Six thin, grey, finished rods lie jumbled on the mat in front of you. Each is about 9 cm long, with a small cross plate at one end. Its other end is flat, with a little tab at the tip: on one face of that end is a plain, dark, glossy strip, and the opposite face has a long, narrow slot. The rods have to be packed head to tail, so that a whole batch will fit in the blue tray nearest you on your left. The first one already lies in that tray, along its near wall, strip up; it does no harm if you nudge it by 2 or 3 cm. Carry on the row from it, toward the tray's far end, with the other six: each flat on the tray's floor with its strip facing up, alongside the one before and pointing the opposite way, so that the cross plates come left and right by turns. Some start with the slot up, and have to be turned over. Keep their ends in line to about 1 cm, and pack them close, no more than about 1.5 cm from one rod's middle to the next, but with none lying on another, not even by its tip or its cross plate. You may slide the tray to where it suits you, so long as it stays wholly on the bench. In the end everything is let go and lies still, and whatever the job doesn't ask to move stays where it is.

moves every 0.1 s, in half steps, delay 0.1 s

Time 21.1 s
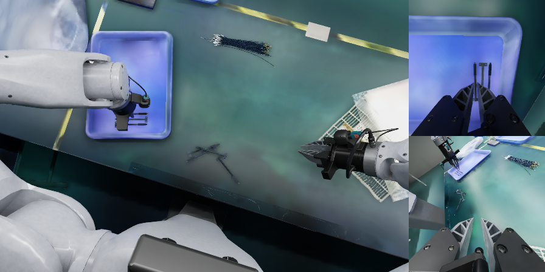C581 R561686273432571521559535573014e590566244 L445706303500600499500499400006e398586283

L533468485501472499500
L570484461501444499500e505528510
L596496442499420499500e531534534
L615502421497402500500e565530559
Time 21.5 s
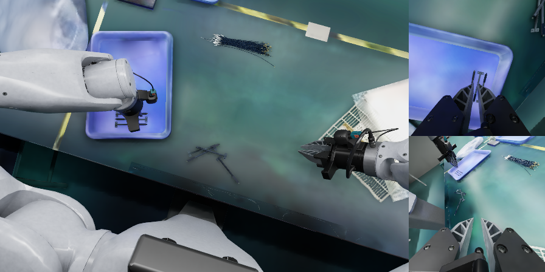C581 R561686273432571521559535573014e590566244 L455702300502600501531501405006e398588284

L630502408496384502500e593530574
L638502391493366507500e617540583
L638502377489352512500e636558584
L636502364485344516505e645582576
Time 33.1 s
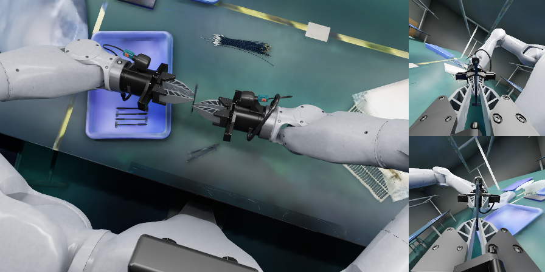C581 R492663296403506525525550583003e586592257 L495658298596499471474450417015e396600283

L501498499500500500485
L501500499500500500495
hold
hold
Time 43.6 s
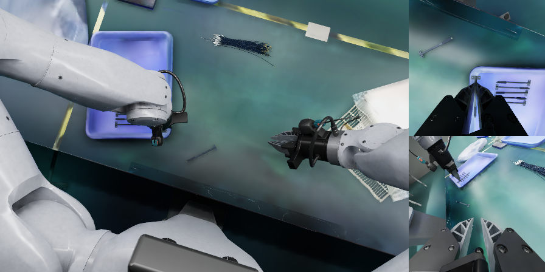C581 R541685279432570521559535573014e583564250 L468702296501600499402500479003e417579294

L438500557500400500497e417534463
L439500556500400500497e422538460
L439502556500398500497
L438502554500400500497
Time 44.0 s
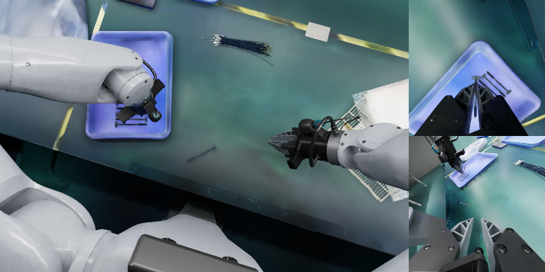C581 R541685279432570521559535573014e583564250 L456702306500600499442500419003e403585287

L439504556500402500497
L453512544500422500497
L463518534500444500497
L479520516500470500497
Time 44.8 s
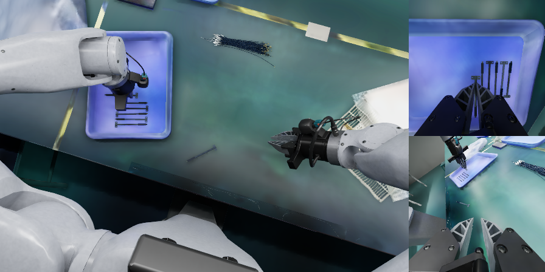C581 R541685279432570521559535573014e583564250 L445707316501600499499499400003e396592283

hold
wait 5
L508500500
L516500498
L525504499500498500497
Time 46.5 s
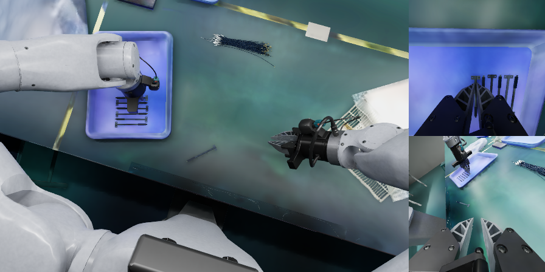C581 R541685279432570521559535573014e583564250 L451713316501600499500499400003e402596288

L501500501501498501505e509488505
hold
L497500506
hold
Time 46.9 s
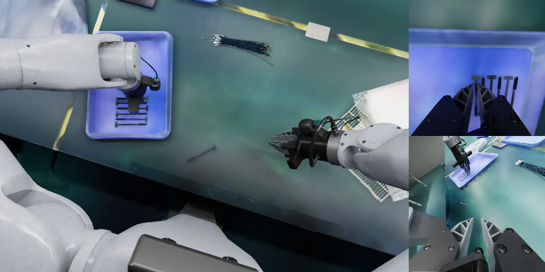C581 R541685279432570521559535573014e583564250 L451713316501600499501499400006e402595288

hold
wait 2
L500494500
L500490500
L501486499
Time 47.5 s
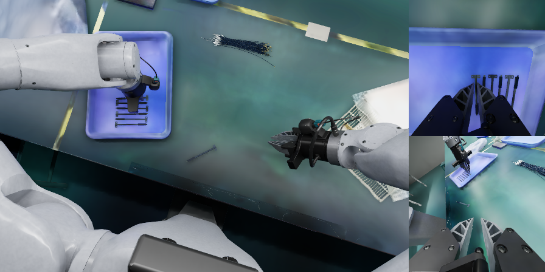C581 R541685279432570521559535573014e583564250 L451712316501600499501499400006e402594288

L501486499
L500470500
L499456499
L508458494501516499500
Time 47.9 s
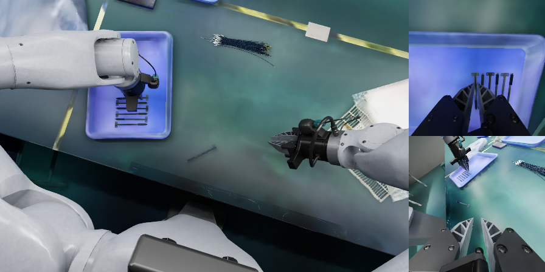C581 R541685279432570520559535573014e583564250 L451707316500600499501499400006e401591287

L518468487501528499500
L537482466500558500500e529464516
L554492452500584500500e548460528
L559498440500596500500
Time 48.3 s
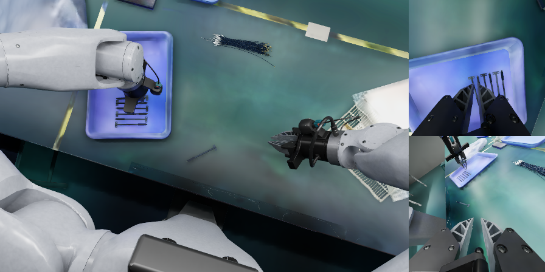C581 R541685279432570520559535573014e583564250 L458702310501600500463500407006e405586289

L560498439500600500500
L560498436499600501500
L562498437500600503500
L560498439501602501505
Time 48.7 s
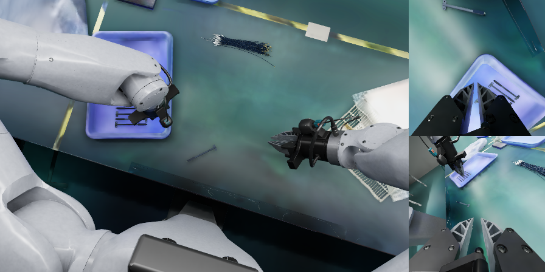C581 R541685279432570520559535573014e583564250 L471702299501600500411501455006e419579295

L560498439500602500505
L560500439500600500500
L563500439500600500500
L565498437500602500500
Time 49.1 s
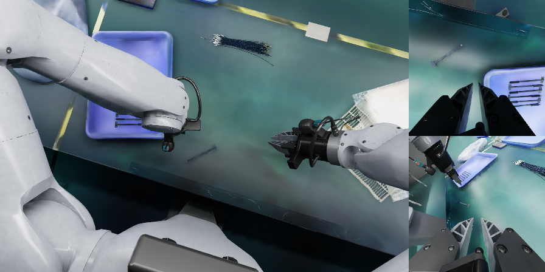C581 R541685279432570520559535573014e583564250 L483702287501600499404502527010e437576299

L563498439500602500500e585498503
L558506442501594501500e578508502
L553514443500584500500
L536520462500556500500
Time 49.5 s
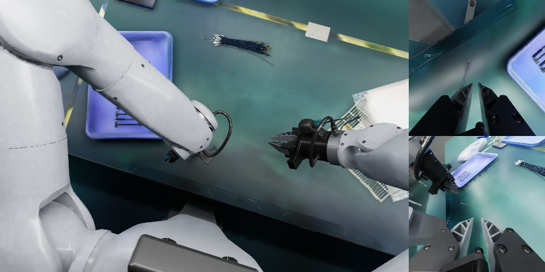C581 R541685279432570520559535573014e583564250 L495703276501600499442501582010e452575299

L519522480500528500500
L507514490500510500500
L501506496
hold
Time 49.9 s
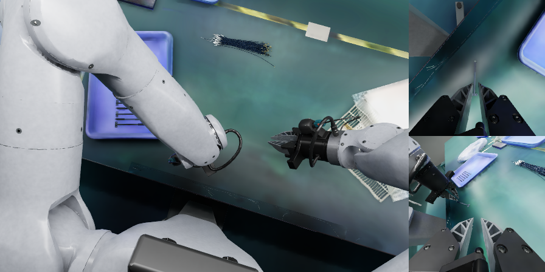C581 R541685279432570520559535573014e583564250 L497705274501600500452501588010e459578299

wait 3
L501508499500502500500
L504514498500504500500
L506528497499506499500
L506540497
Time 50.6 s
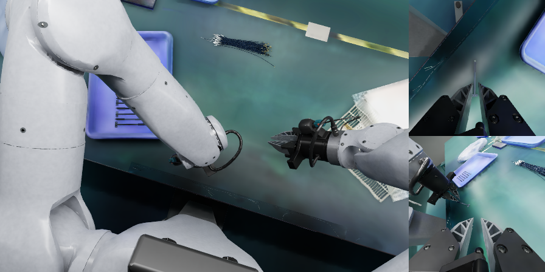C581 R541685279432570520559535573014e583564250 L498708274502600500455501589010e460580299

L501534496
L500522494
L500514497
L499510499
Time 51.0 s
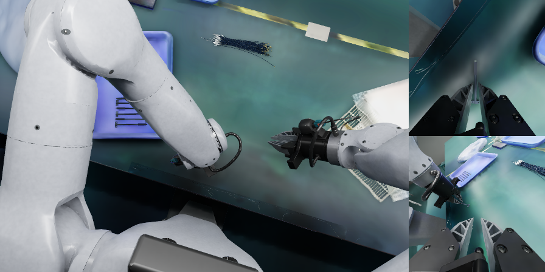C581 R541685279432570520559535573014e583564250 L498713273501600499455501589010e462584300

L500506500500502500489
L500504500500502500489
L500500497e501506501
hold
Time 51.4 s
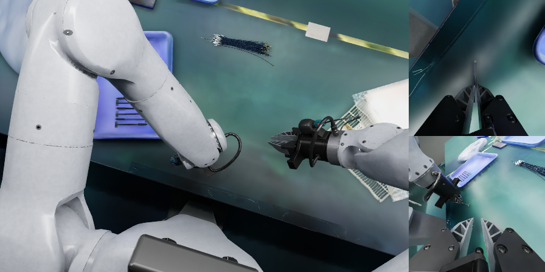C581 R541685279432570520559535573014e583564250 L498714274501600500456501590003e462584300

hold
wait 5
L501492499
L501484499
L501462501
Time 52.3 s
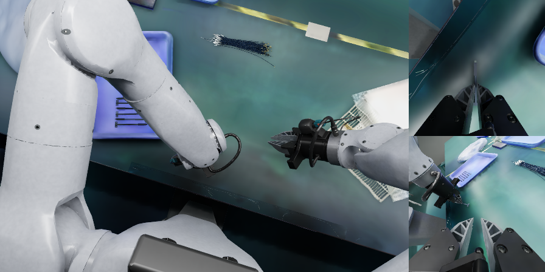C581 R541685279432570520559535573014e583564250 L498712273501600499456502590003e461582300

L500442506
L492446514501486501497
L482460525503472500497
L460480542501442499497
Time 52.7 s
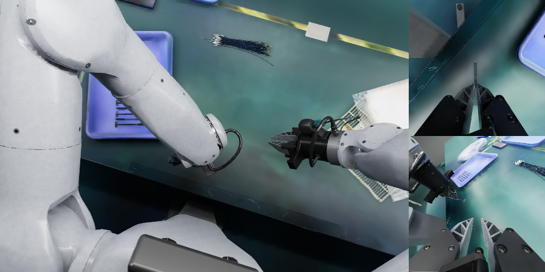C581 R541685279432570520559535573014e583564250 L496703274501600499448501585003e454577299

L441492557500416500497
L428500564500402503497
L427500566500400503497e381520495
L424500569500400500497e378524487
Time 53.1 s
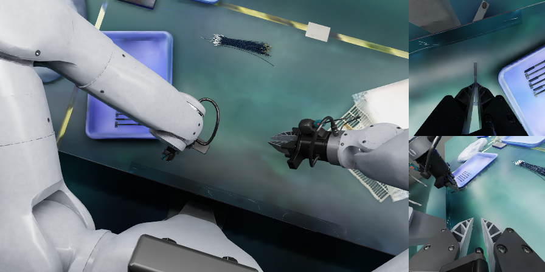C581 R541685279432570520559535573014e583564250 L483702286500600499407500536003e436577299

L426502565499398499497
L423502567499398501497
L424500572501398501497
L424500572501398501497
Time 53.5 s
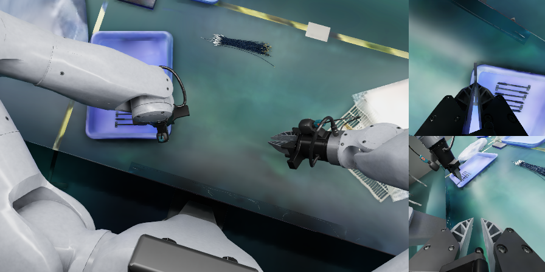C581 R541685279432570520559535573014e583564250 L468703299501600499407501464003e416581294

L424500569499398501497
L426500570500398500497
L426500567500398500497e435538458
L430504563500404500497e448538465
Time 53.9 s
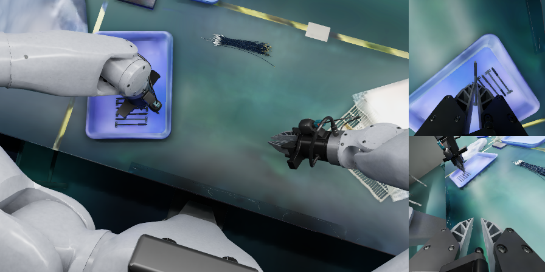C581 R541685279432570520559535573014e583564250 L454702312501600499454500411003e402586287

L434510559500410500497
L455518540500442500497
L474522522499468501497
L489520506499486501497
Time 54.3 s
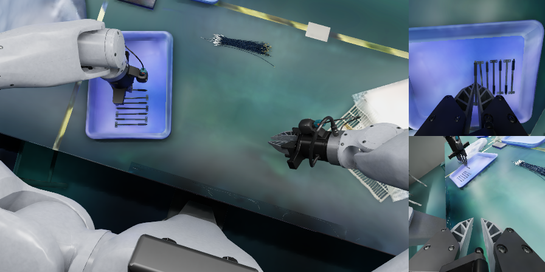C581 R541685279432570520559535573014e583564250 L444706320501600499498499400003e397591283

L496514504
L500506500
hold
hold
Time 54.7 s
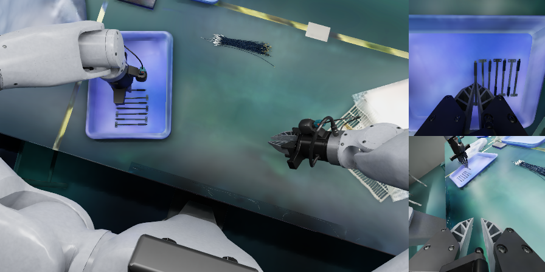C581 R541685279432570520559535573014e583564250 L444707320501600499499499400003e397593284

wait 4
L500504500
L500510500500496500497
L500522497
L498530496500496500497
L500526494
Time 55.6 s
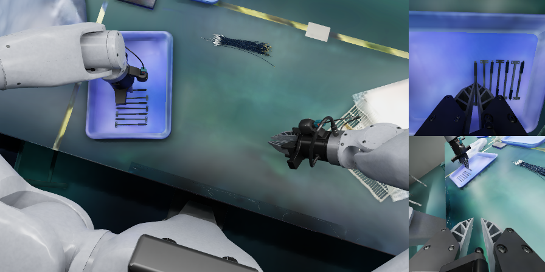C581 R541685279432570520559535573014e583564250 L444711320501600500502500400003e398594285

L498516496
L500506500
L500502500
L501502499500500500514
